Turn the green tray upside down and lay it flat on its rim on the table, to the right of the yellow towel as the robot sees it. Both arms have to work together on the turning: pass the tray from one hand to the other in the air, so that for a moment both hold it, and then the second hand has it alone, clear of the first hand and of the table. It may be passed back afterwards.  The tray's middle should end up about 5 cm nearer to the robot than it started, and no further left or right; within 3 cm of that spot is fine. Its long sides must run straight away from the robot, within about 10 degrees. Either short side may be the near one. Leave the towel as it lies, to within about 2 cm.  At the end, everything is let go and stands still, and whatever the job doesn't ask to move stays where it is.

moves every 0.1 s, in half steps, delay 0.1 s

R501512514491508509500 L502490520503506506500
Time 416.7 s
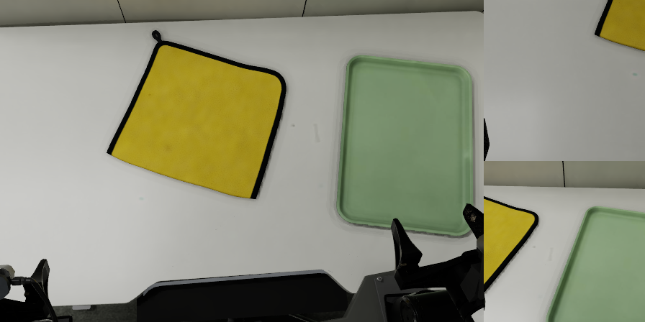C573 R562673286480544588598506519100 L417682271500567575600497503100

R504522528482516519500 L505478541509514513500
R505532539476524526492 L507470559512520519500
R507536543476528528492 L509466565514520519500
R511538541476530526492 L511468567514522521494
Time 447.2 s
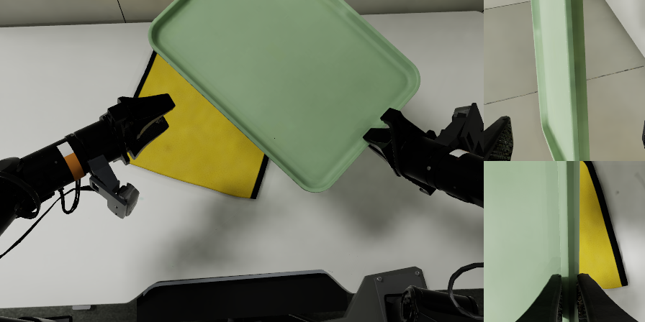C573 R546682318450567555553574458009 L472672324582523553474597498072

R483494489495494510491 L508498497
R485494489495496510491 L508498499
R485494489495496510491 L508498499
R485494489493496509491 L506498498
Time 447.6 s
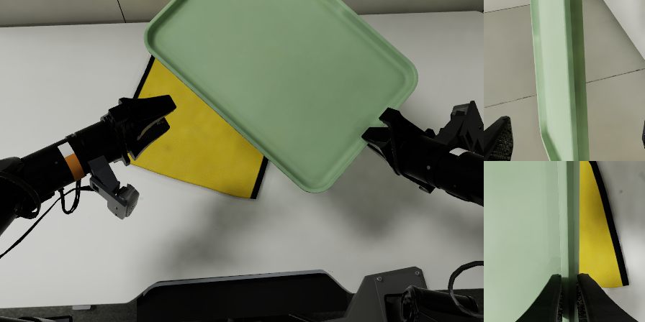C573 R545682319449566555553575460009 L472672323582523552474597498072

R487496489495496508491 L506496498
R491498493496498506491 L504496500
R496500498 L502498500
hold
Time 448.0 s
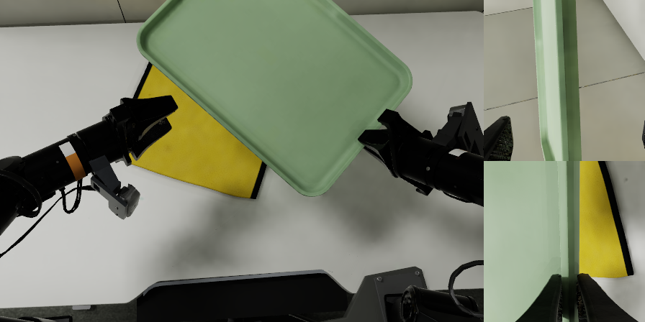C573 R544681317445566552551575459009 L473672323583522551475597498072

hold
hold
hold
L527502516500502500484
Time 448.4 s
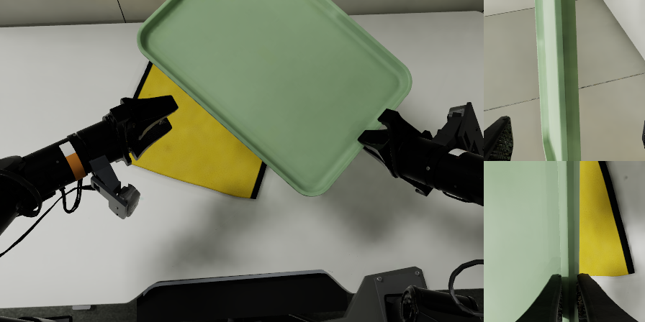C573 R544682317445566552551575458009 L473672323583522551475597499072

L550506530500502498484
L550506532500500498492
L541510535500496500490
L535510533500494500490
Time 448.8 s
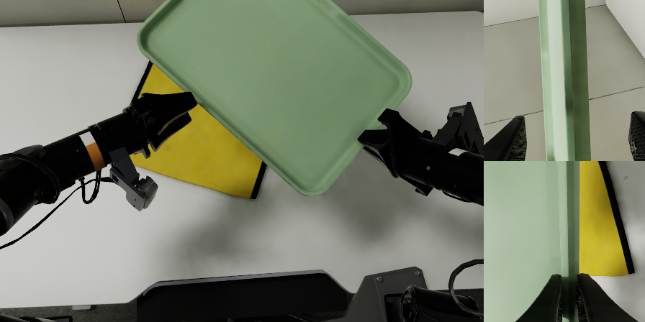C573 R544681317445566552551575458009 L481672326585521548476597500054

L534512531498494500495
L520508524
L514508519498496502491
L515508517500496502491
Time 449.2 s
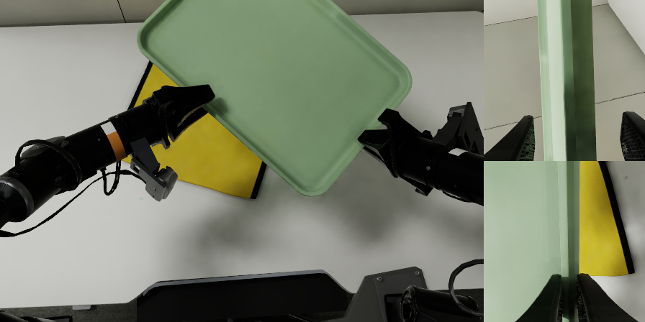C573 R544681317445566552551575458009 L487674330585520549477597500045

L515508517500496502495
L513506517
L511506517
L509506515
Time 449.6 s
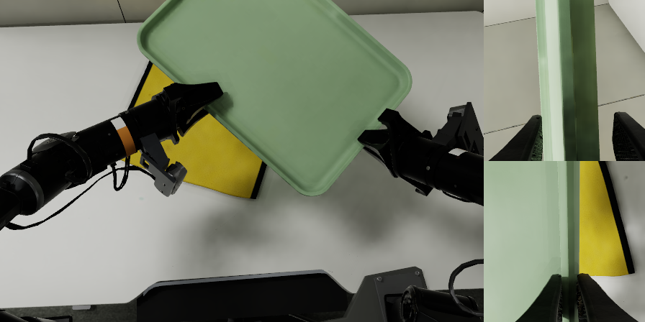C573 R544681317445566552551575458009 L490674332585520549476597501038

L509506515
L507506513
L503504510498496502462
L497504508498496502462
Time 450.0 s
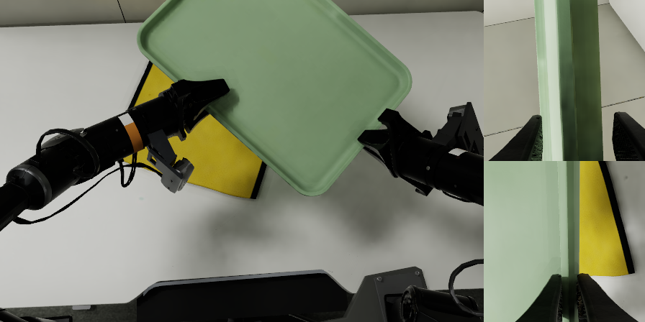C573 R544681317445566552551575458009 L492675333585520549476597501030

L496502506498496502478
L496504504498496500489
L496504504498496500489
L496504504498496502489
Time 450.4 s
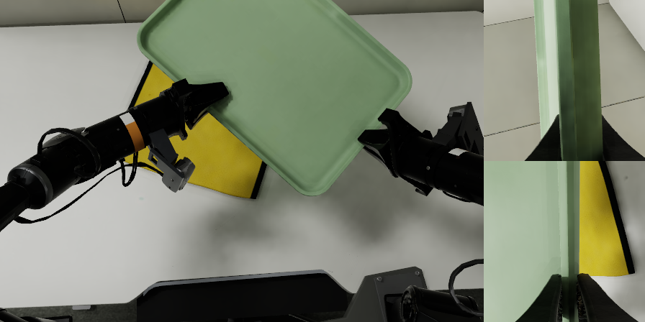C573 R544681317445566552551575458009 L492675333585520549476597501012

L496504504
L496504504
L496502502
L496502502
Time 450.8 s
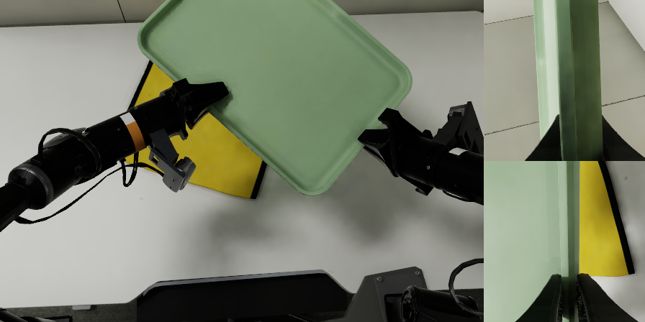C573 R544681317445566552551575458009 L492675334584521550476597500012

L496502502
L496502502
L496502502
hold
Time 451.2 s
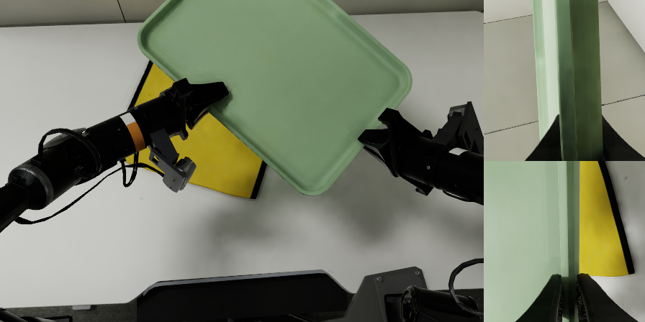C573 R544681317445566552551575458009 L492675334584521550476597499012

hold
R498500498502500500526
R498500498502500500526
R500500498500500500518
R504508498 L508480495505506492490
R504510498 L513470493507508491490
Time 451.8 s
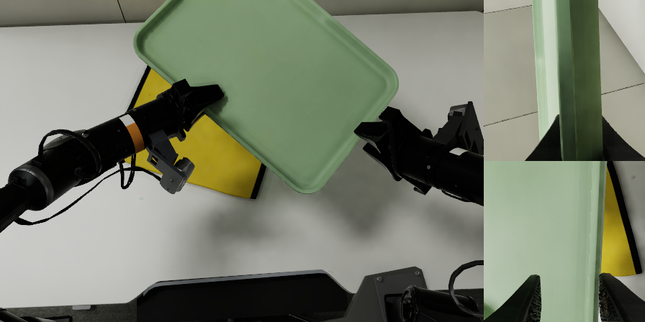C573 R543680318444564553549577459034 L490679334581527552472596495012

R504508498 L512472495507508491490
R502508498 L510478497505506492490
R525494484503500490500 L506484500504502496490
R548478472507504487500 L502492502
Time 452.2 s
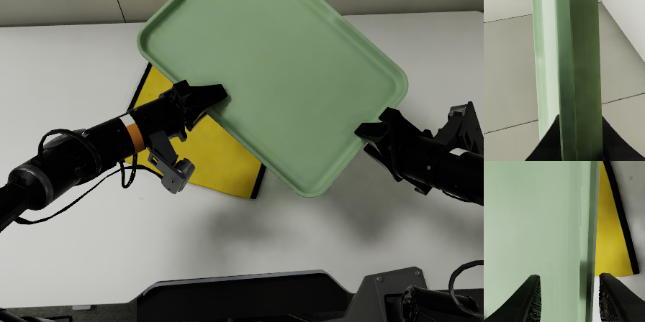C573 R544680318446565554550576459034 L492676333584522550475597499012

R542476471507502487500
R521486460510494479500
R508498450512486471500
R506504446515484463500
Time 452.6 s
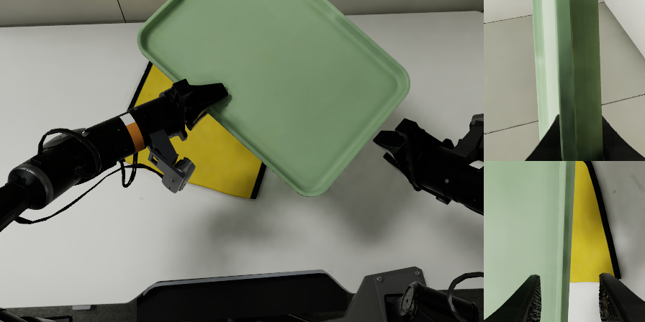C573 R550677313452567557557573463034 L492676333584522550475597499012

R507512444515484459500
R508516447515486459500
R512516451517486459500
R519510459519488461500 L498500502485496491490
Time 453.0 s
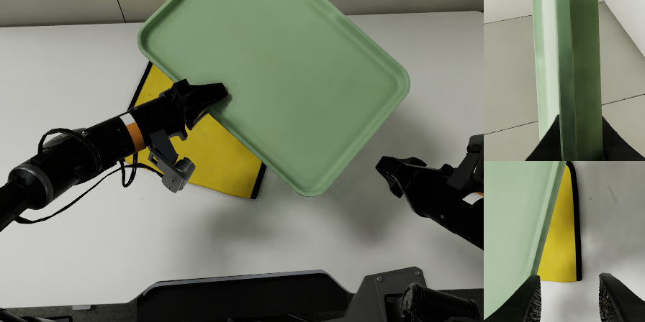C573 R551678304462570560576561477034 L492676334584522550475597499012

R523510464521490464500 L500500502469492481490
R525506466523490462500 L500500500448488470490
R527504468525490462500 L500500500435486463490
R529502470525490462500 L498500502423484456490
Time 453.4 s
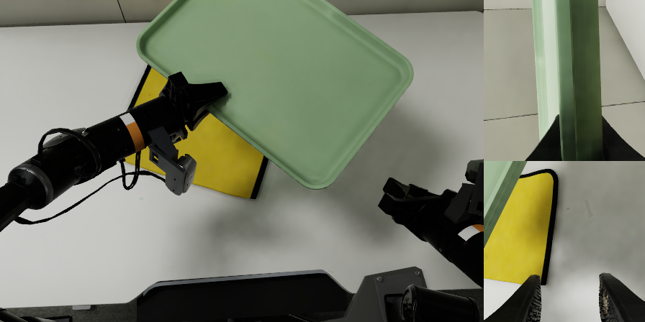C573 R554678297473569567588546489034 L492676334584522550486597482012

R530500472527490464500 L500502500416482451490
R536496477531492466500 L500504498414482449490
R538492481533496469500 L500504496412482449490
R539488485533498469500 L500504496412484449490
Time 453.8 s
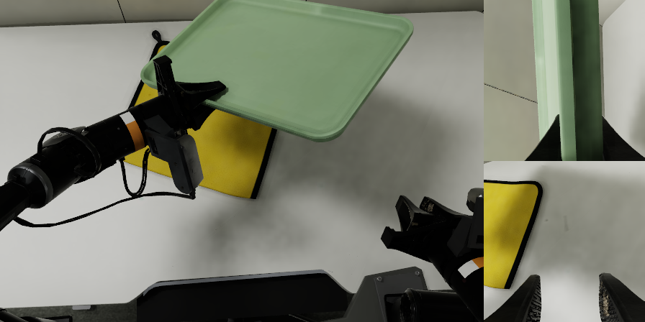C573 R558678292481562576596527502034 L492675334584521551516579441012

R539484487535498469500 L502504496410484448490
R527488494524498480500 L502502494412484449490
R516494499513498489500 L504502494412484447490
R506498502506500497500 L502502494412484447490
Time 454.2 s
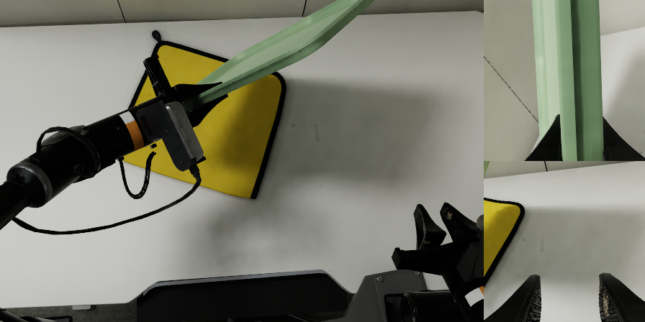C573 R563676289488552585599512506034 L491675334583521551543533416012

R502500502 L502502494412484447490
L502504494418486451490
R502500504 L504504494424488454490
R502498504 L504504494433490460490
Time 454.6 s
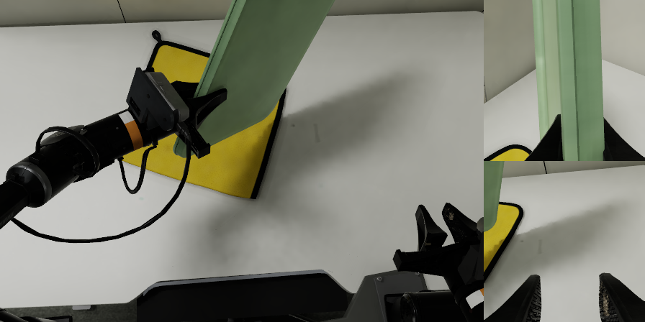C573 R564676289488551585599511507034 L491675334583521551555477420012

L504506494441492465490
L531516488454496474490
L560524483465500481490
L572528482475502486490
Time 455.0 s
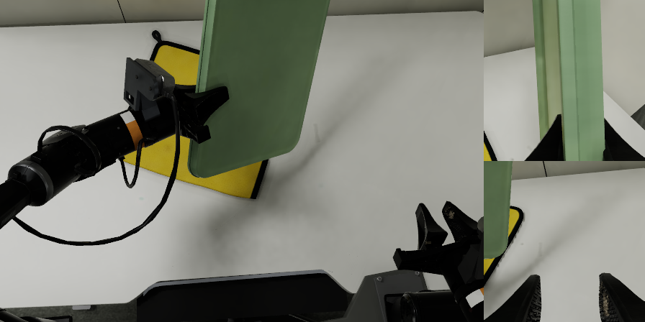C573 R564675290488550586599511507034 L493676334584521550552443436012

L580530480477500488490
L580532482475500488490
L574530484479500490490
L576530482479500488490
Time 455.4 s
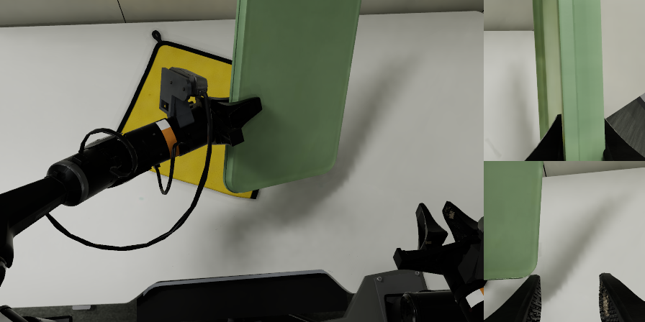C573 R564675290489550586599511507034 L506680331585521548547431445012

L580530482477500488490
L576526482479500488490
L576528480479500488490
L580528478477502488490
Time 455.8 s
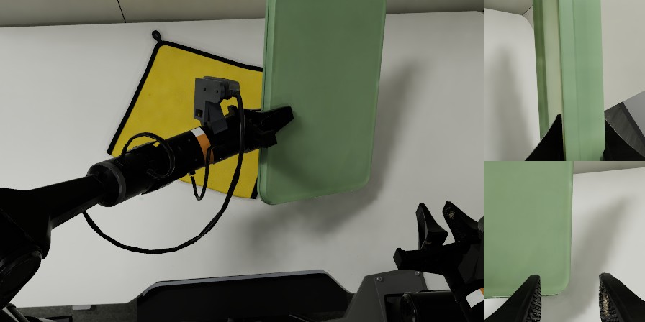C573 R564675290489550586599511507034 L519685329586521546542420457012

L576526478479502488490
L578526476479502488490
L582526477479502486490
L576524478479502488490
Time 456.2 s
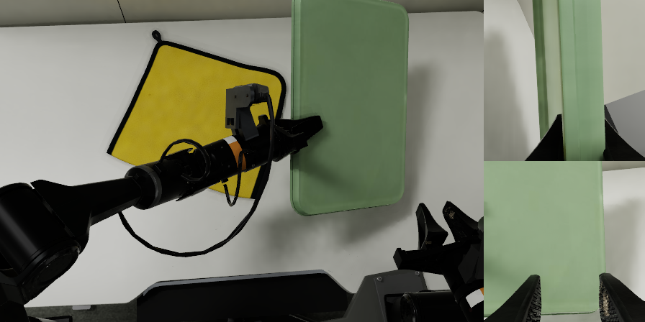C573 R564675290489550586599511507034 L530690327587520545537414467012

L578524476479502488490
L580526474477502486490
L576522476479502486490
L578524474479502486490
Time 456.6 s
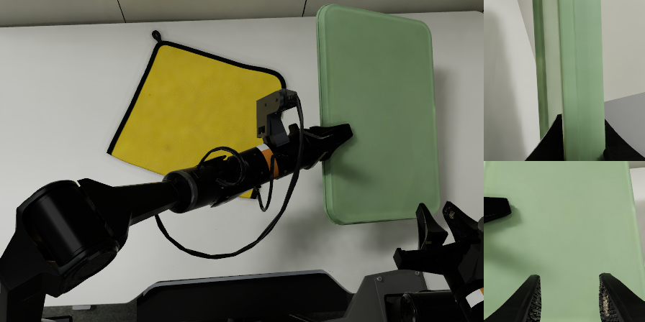C573 R564675290489550586599511507034 L542695325588520543531407479012

L582524475479504486490
L576520474481504488490
L576520474481504488490
L572518474481502488490
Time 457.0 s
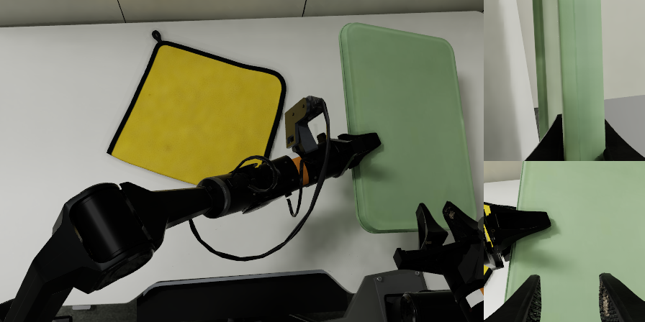C573 R564675290489550586599511507034 L554700323589519541524403491012

L566516475483502489490
L554512476487504491490
L538516481493504493490
L523518484496504496490
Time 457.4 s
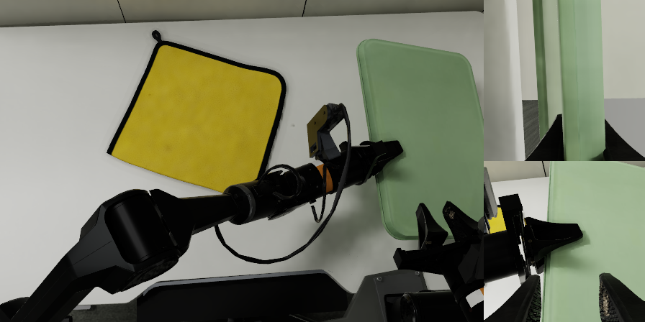C573 R564675290489550586599511507034 L564704321590518540519402501012

L515516485
L513512487
L515504485502504496490
L515498485502504494490
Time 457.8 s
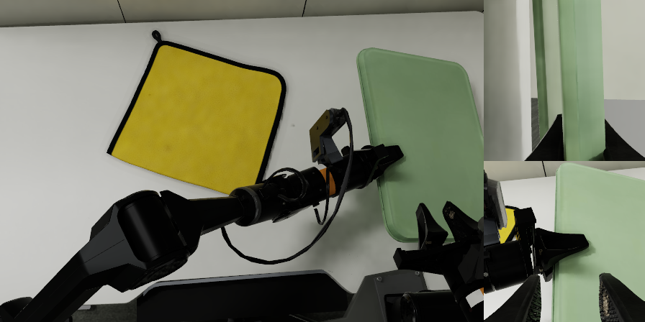C573 R564675290489550586599511507034 L565709321589520540520402504012

L515498485502504494490
L515498485504504494490
L513494485504504494490
L511488485504506494490
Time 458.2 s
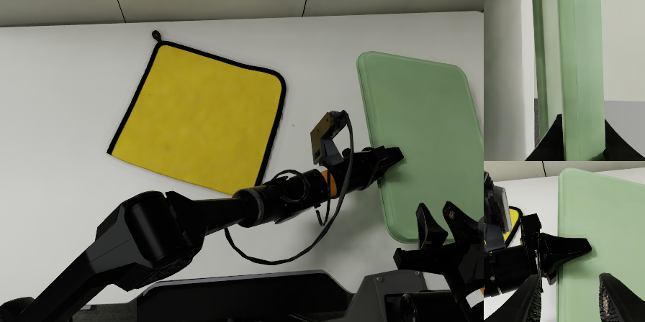C573 R564675290489550586599511507034 L566712321589520541519402505012

L509484485504506494490
L509482485506506495490
L509480487506506497490
L509482485506506497490
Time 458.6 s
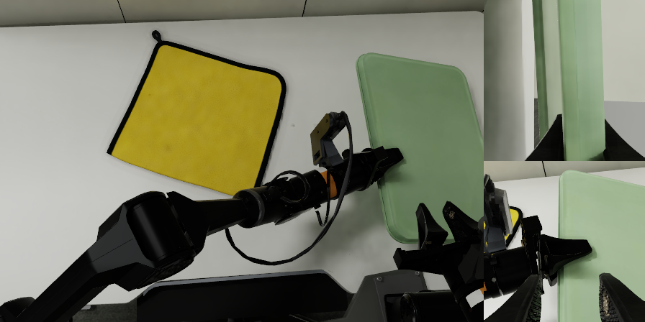C573 R564675290489550586599511507034 L566712321589519541518402506012

L509486487506504497490
L507486489504504498490
L505490492
L502494498
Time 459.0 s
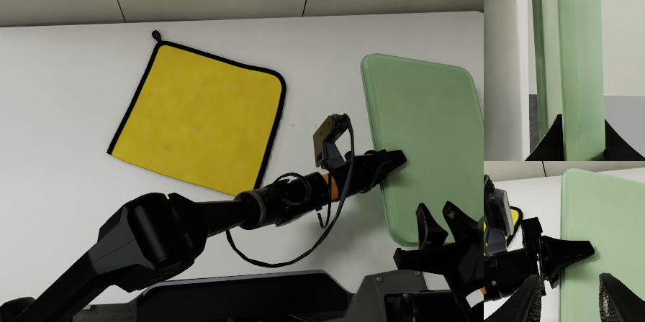C573 R564675290489550586599511507034 L567711319590517539517402504012

L500494502
L500494502
hold
hold
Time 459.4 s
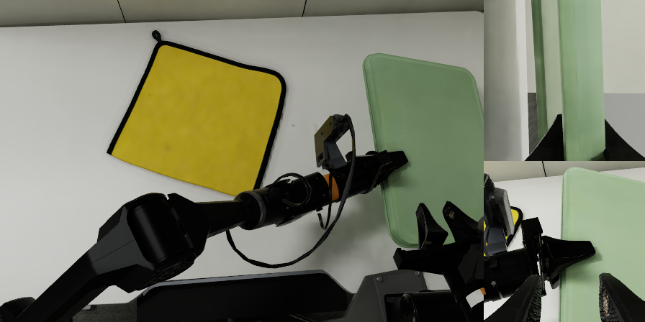C573 R564675290489550586599511507034 L567710319591517539517402503012

hold
L498504500
L498506500
L500504500
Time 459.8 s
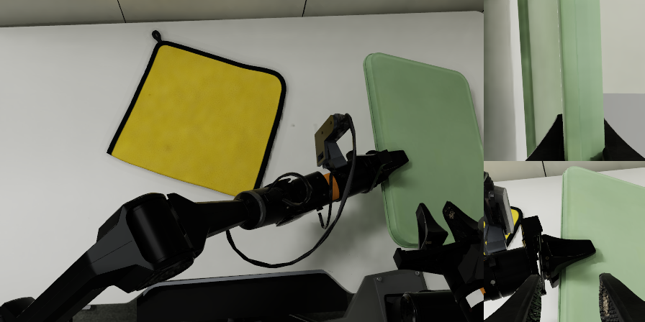C573 R564675290489550586599511507034 L567710319590517539517402503011

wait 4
L500514498
L502524496
L502534494
L502540494
L502534496
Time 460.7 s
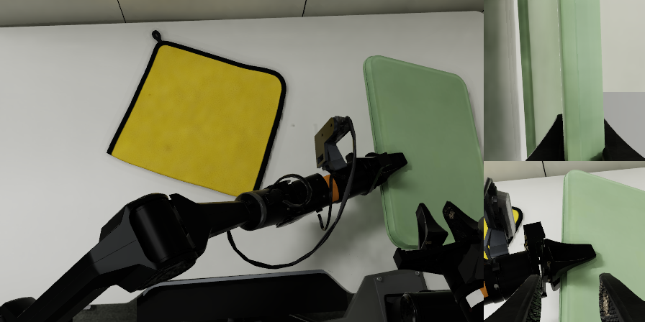C573 R564675290489550586599511507034 L567713319590518539519402502011

L502526498
L500514500500498504515
L498512500499496514515
L494520500498496524530
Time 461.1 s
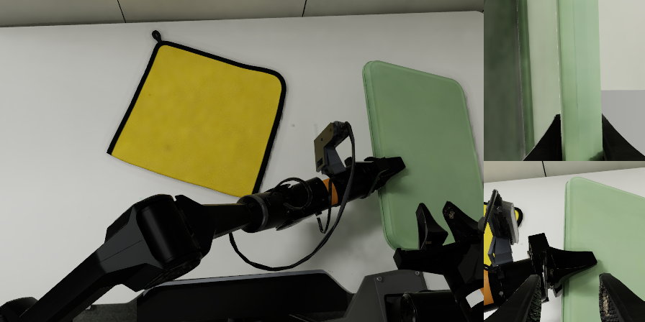C573 R564675290489550586599511507034 L568715318590518539519402501024

L490534499495494534520
L486550499493496540528
L484562499493498542520
L480566496492500544528
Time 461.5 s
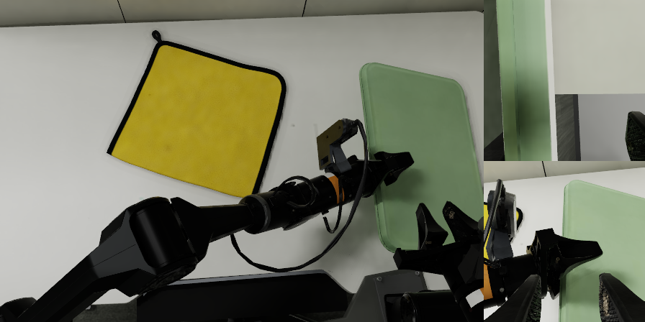C573 R564675290489550586599511507034 L567715318587529541532405501057

L478568496492500544520
L474566494491502539527
L472562494491502535519
L464564493492502527509
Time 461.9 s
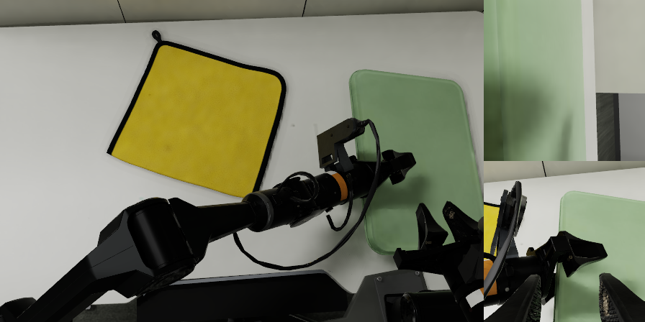C573 R564675290489550586599511507034 L565721318580545540548413502095

L458566493492500523500
L454566496493498515500
L450570498495498514500
L452564500495496512500
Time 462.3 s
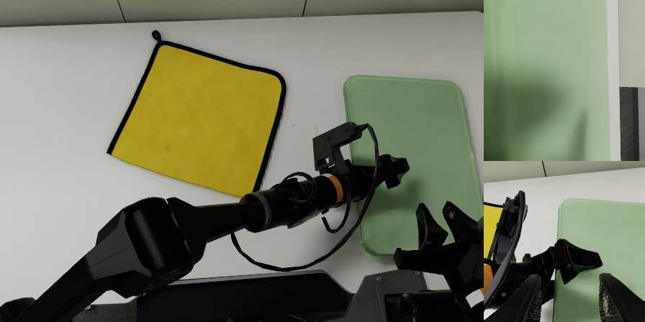C573 R564675290489550586599511507034 L561727317577552538555416503099

L456554500495496510500
L456540500497496508500
L452530500497496508500
L448506498498496504500
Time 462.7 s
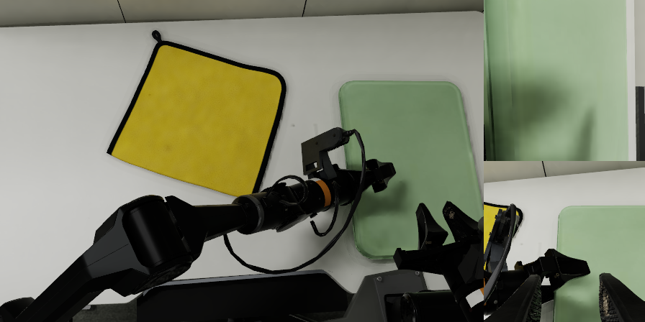C573 R564675290489550586599511507034 L557730317576552539556417503099

L446486496
L445456489498494496500
L439444483497494490500
L434436475495494486500
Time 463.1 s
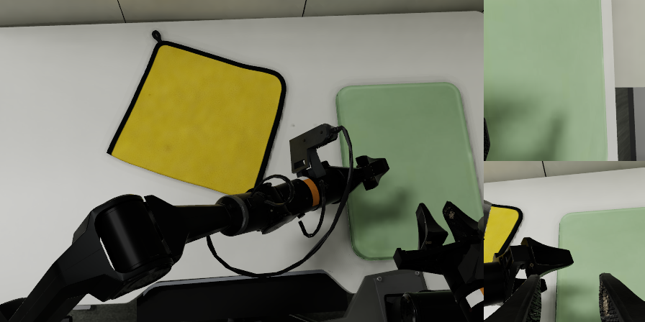C573 R564675290489550586599511507034 L552719316578547541551414501099

L434430469493494483500
L450466476493496491500
L469506483492498499500
L481540488491500509500
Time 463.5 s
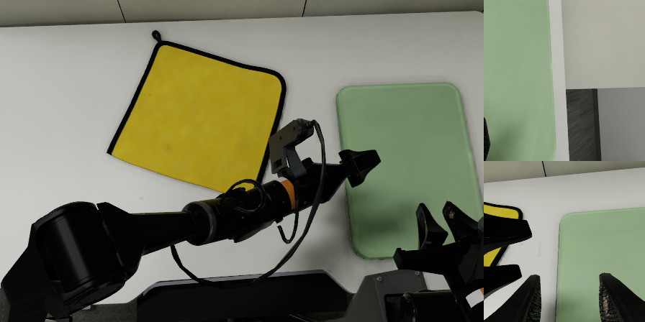C573 R564675290489550586599511507034 L545700313583534544538407500099

L483554489491500513500
L483554489491500513500
L483554489491500513500
L487548491491500511500
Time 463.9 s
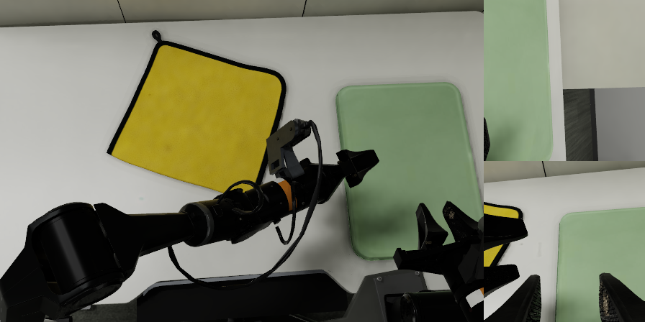C573 R564675290489550586599511507034 L544702313582536544539408502099

L493536493493500509500
L494526496496500506500
L496514498
L500506500
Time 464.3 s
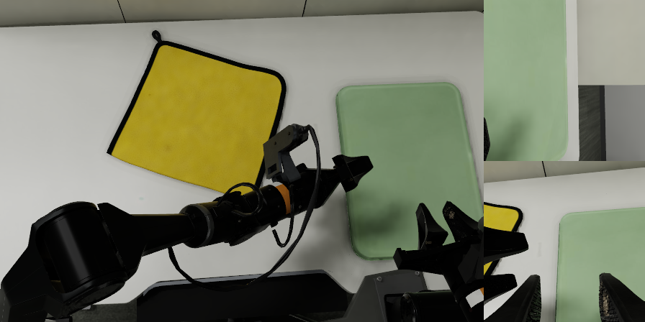C573 R564675290489550586599511507034 L543706312581540543542409504099

hold
hold
L502496502
L502496502
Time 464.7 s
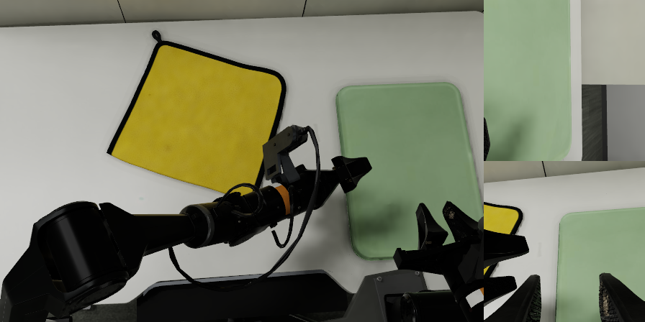C573 R564675290489550586599511507034 L543707312581540543543410505099

hold
L502496502
hold
L500496502
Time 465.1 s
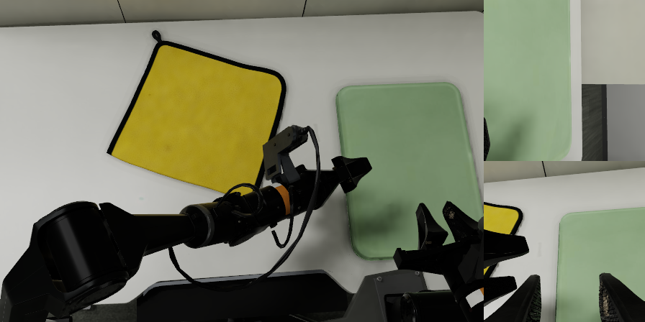C573 R564675290489550586599511507034 L543707312581540543543410505099

hold
hold
hold
hold
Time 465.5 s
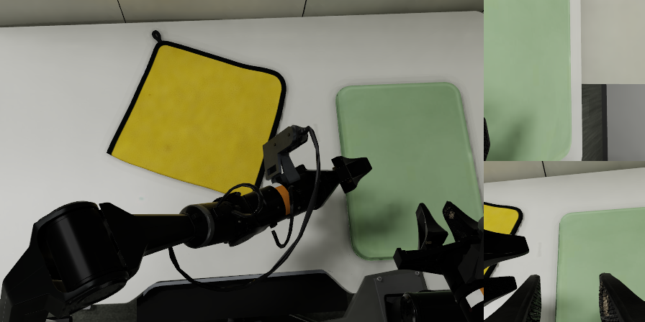C573 R564675290489550586599511507034 L543707312581540543543410504099

hold
hold
hold
hold
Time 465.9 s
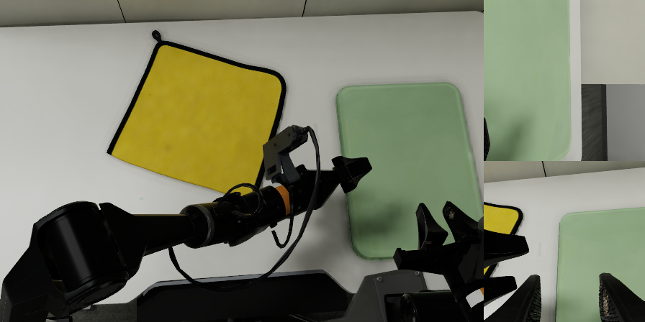C573 R564675290489550586599511507034 L543707312581540543543410504099

done
